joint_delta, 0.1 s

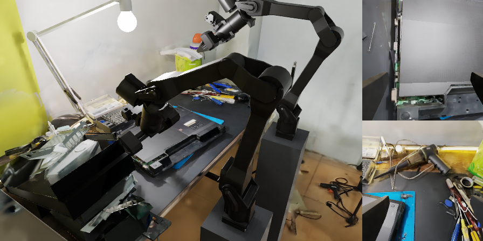R joints -1 71 73 -45 -1 0, 352 -232 270, 73 1 -68, 0 -100 -2, 86. L joints 1 80 52 -37 18 8, 317 183 102, 41 -31 -86, -23 -95 23, 86. Camera -144 737 594, 45 -73 -51, -85 -53 0

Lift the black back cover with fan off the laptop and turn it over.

L484515480539486482500
